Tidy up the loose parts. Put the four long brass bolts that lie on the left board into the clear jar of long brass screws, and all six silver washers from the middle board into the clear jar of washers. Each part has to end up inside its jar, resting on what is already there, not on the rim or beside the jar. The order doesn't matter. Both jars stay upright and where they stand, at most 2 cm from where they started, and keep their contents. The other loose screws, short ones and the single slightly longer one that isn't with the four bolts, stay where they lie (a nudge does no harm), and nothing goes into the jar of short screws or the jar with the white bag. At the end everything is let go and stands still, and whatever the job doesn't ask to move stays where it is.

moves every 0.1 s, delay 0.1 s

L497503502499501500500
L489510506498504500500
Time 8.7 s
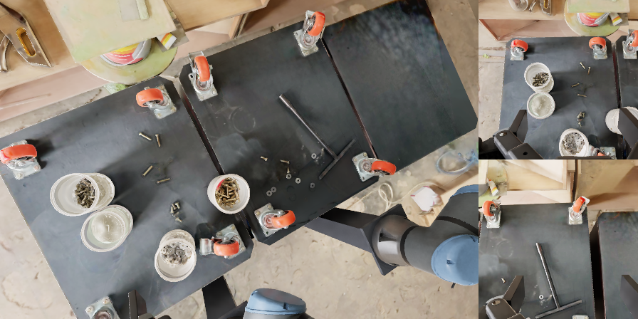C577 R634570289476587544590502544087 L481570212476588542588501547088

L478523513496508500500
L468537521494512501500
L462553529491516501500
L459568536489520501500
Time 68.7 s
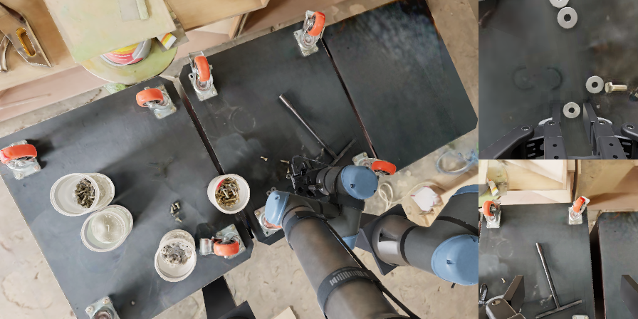C577 R634570289476587544590502544087 L600705242500600499472501596025

L500503500
L500503500
hold
hold
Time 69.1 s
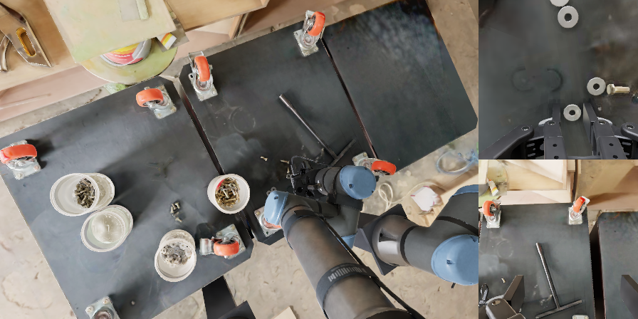C577 R634570289476587544590502544087 L600706242500600499472501596025

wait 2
L500500501501500500490
L500500501501500500490
L500500500500500500491
L500500498
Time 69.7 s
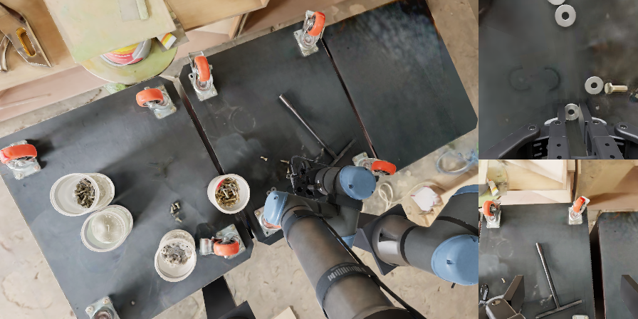C577 R634570289476587544590502544087 L600706243500600501472500596015

L500491498499500500485
L500481498500500500485
L495461497500500500487
L490449495
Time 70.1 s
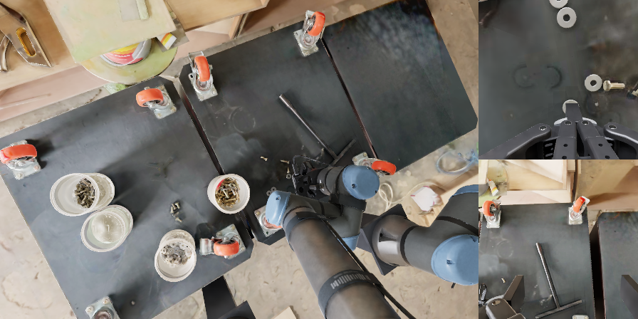C577 R634570289476587544590502544087 L600702242500600500472500596000

L478442490
L471444485
L461448480
L458451479
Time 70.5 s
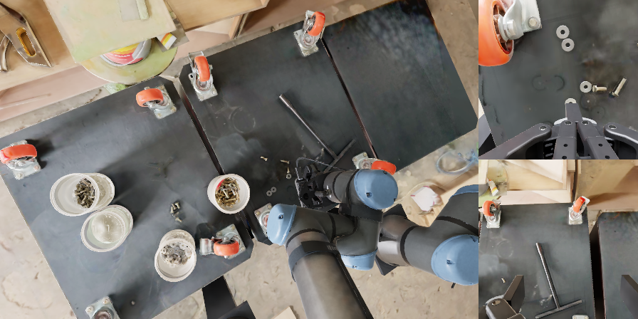C577 R634570289476587544590502544087 L594685239500600499472501596000

L452457477
L451460476
L449463475
L450462475
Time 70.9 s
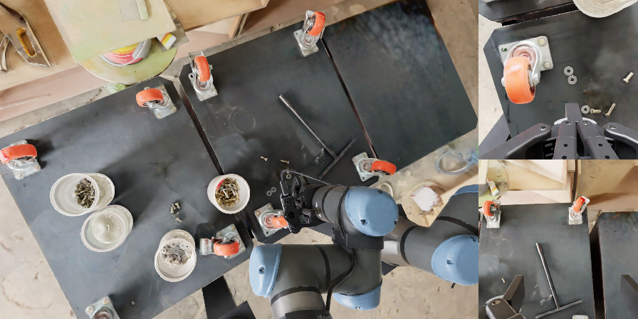C577 R634570289476587544590502544087 L575667230500600500472501596000

L468476484
L487490493
hold
hold
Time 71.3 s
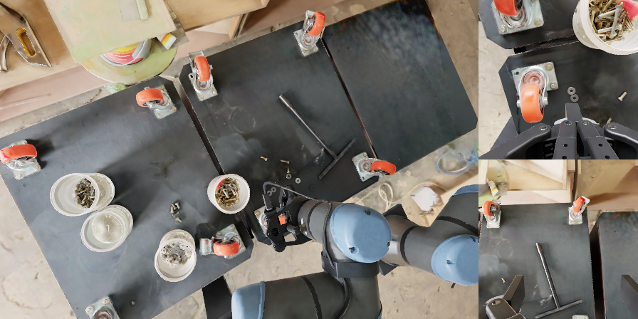C577 R634570289476587544590502544087 L565659225500600500472500596000

hold
hold
L507492503500500500525
L514484507500500500525
L512485508500500500523
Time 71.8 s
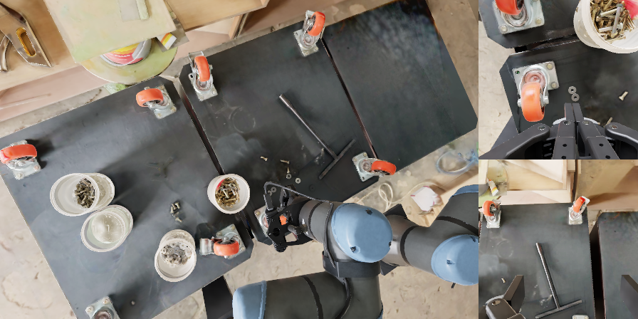C577 R634570289476587544590502544087 L566658226500600499472501596008

L505493504500500500510
hold
hold
L503503504
L511515514
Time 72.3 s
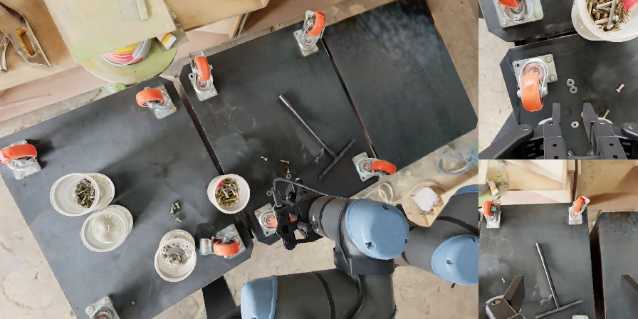C577 R634570289476587544590502544087 L569655227500600499472501596025

L523532526
L535550533
L545565534
L552577528
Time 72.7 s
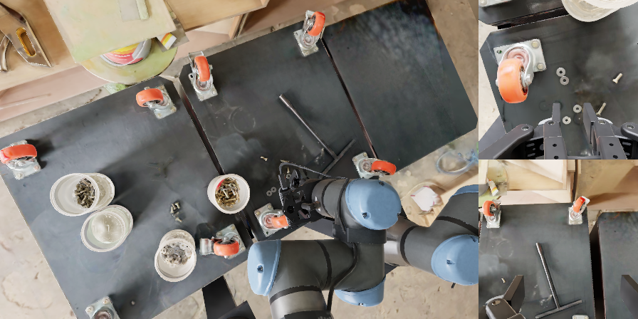C577 R634570289476587544590502544087 L577668236500600500472500596025

L554583520
L549580509
L540567502
L526544498
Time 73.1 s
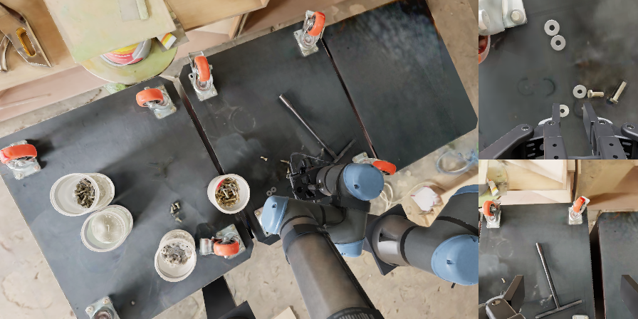C577 R634570289476587544590502544087 L595696243500600500472500596025

L512520498
L503505499
hold
hold
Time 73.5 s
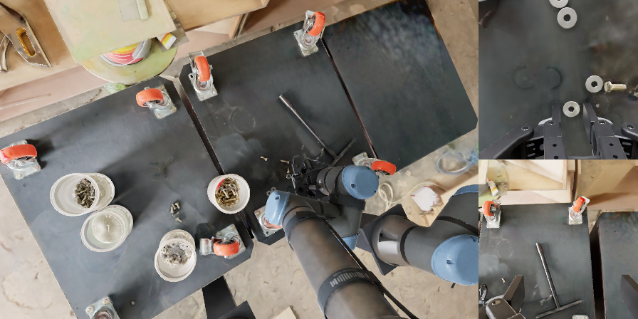C577 R634570289476587544590502544087 L600705243500600500472501596025

hold
L500501500
L500502500
L500503500
L500503500
L500503500
L500503500
L500503500
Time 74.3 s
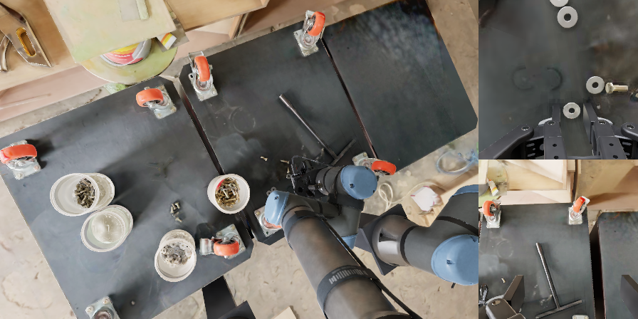C577 R634570289476587544590502544087 L600706242500600499472501596025

L500502500
L500502500
hold
hold
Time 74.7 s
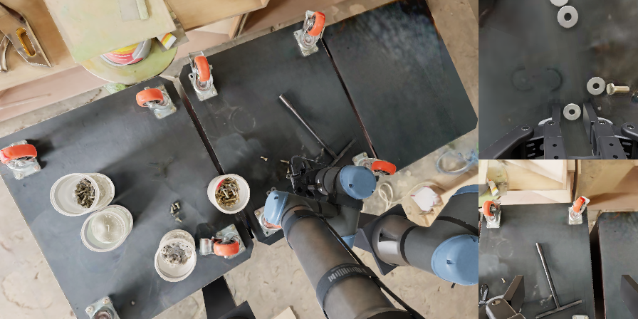C577 R634570289476587544590502544087 L600706242500600500472501596025

L500501500
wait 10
L500501500
hold
hold
hold
hold
hold
L500500500
L500499500
L500499500500500500490
L500499500500500500490
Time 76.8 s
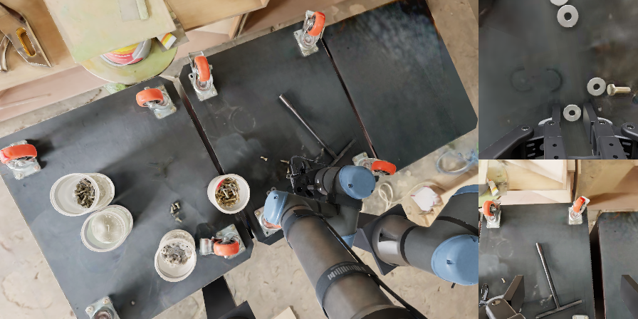C577 R634570289476587544590502544087 L600707242500600499472501596025

L500498500500500500491
L500498500
L500489500501500500483
L500481501501500500483
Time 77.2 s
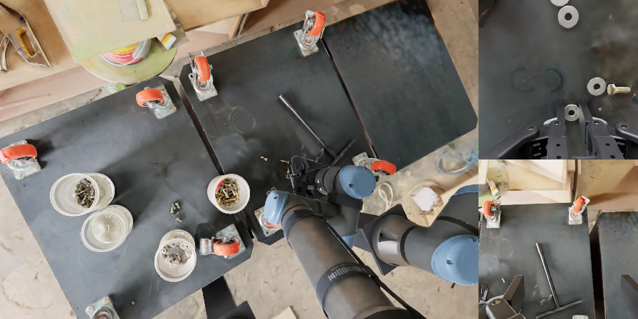C577 R634570289476587544590502544087 L600706242500600499472501596017

L495462498500500500483
L490451495
L478442490
L470444485
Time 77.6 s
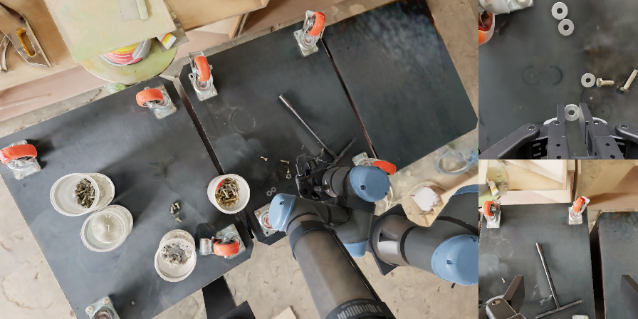C577 R634570289476587544590502544087 L598693242500600499472501596017

L461448481
L458452479
L453458477
L451461476
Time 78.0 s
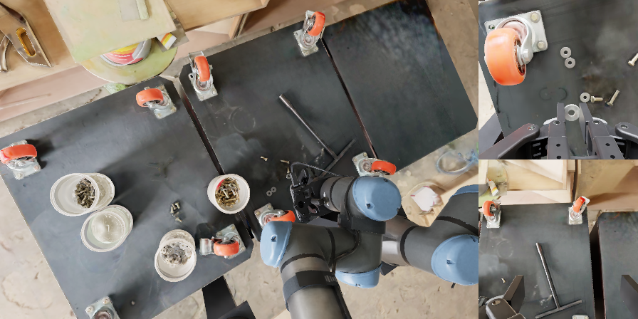C577 R634570289476587544590502544087 L584674235500600499472501596017

L449463475
L449463475
L467476484
L486490493
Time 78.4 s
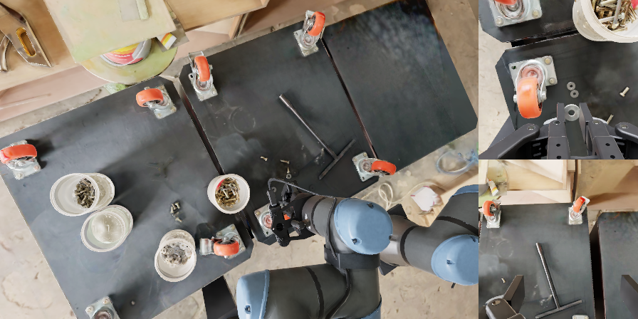C577 R634570289476587544590502544087 L567660226500600500472500596017

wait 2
L496501499
L485501499
L468501498
L452501496
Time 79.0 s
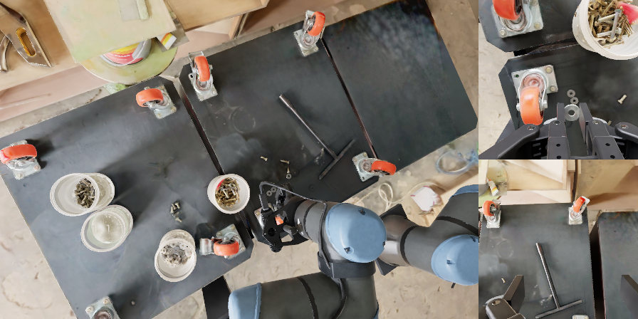C577 R634570289476587544590502544087 L562659225500600500472501596017

L440502491
L432502485
L428503478
L427504472
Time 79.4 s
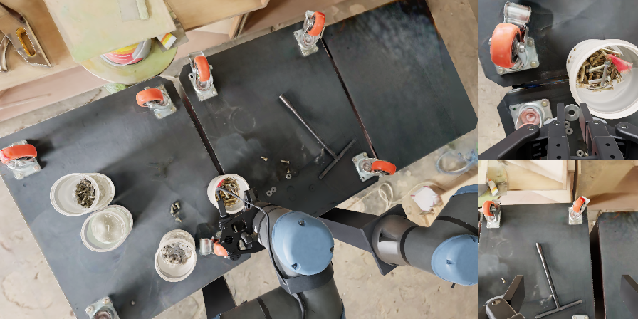C577 R634570289476587544590502544087 L540660221500600500472500596017

L430505466
L436506461
L444506458
L452507458
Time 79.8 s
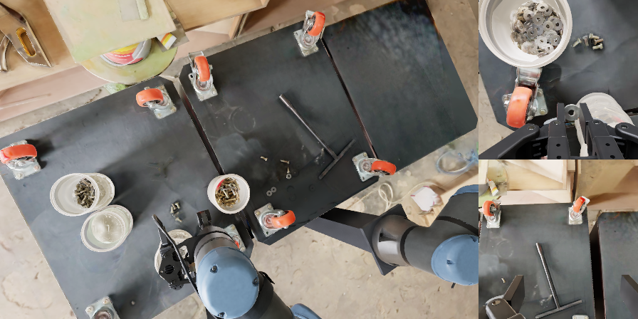C577 R634570289476587544590502544087 L515662209500600500472500596017

L461506462
L470506467
L479504474
L488503483
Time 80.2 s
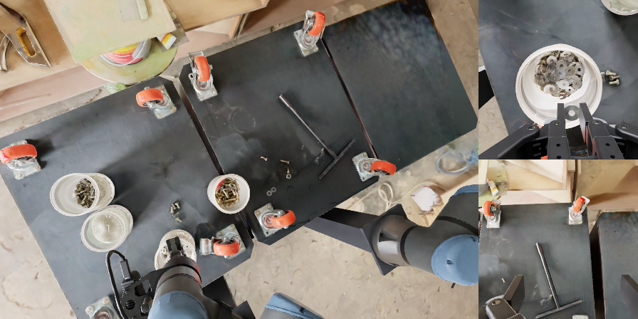C577 R634570289476587544590502544087 L502664196500600500472500596017

L495502492
L499501498
hold
hold
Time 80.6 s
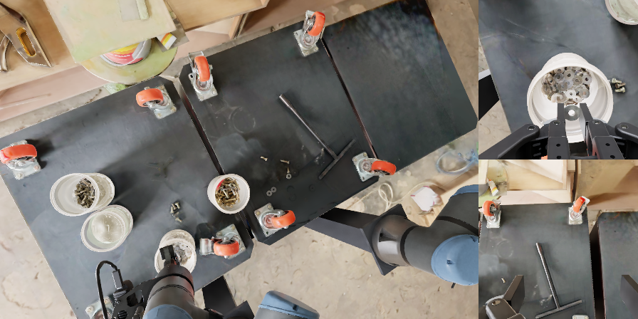C577 R634570289476587544590502544087 L500664193500600500472500596017

hold
L500506499
L500512500
L500517500
L500517500
L501515499
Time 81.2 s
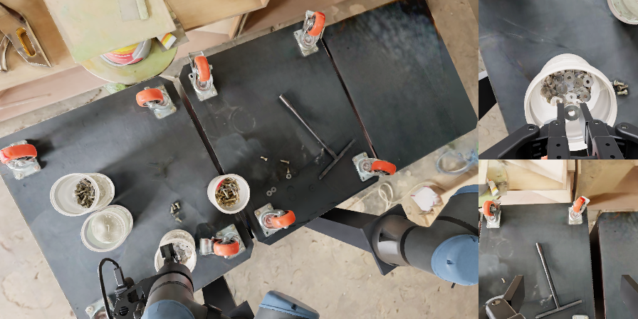C577 R634570289476587544590502544087 L499668193500600500472500596017

L501515499
L501515500
L500517500
L500517500
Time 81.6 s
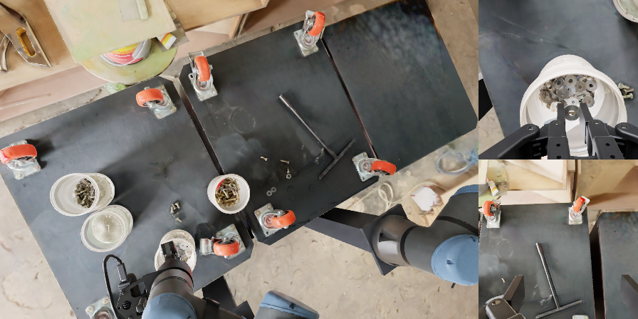C577 R634570289476587544590502544087 L499674193500600500472500596017

L500515499
L501508500500500500514
L501503500
L500500500
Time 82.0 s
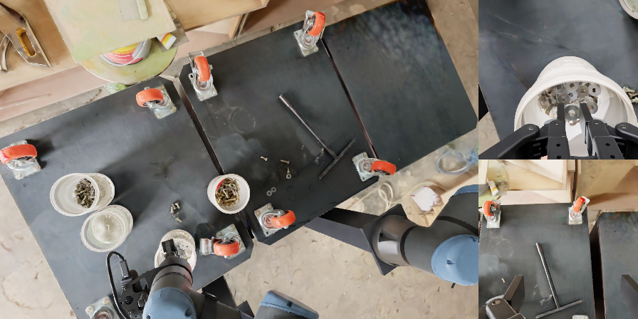C577 R634570289476587544590502544087 L500678193500600500472500596021

L500500500500500500494
L500488500500500500489
L500476500500500500490
L501457502501500501506
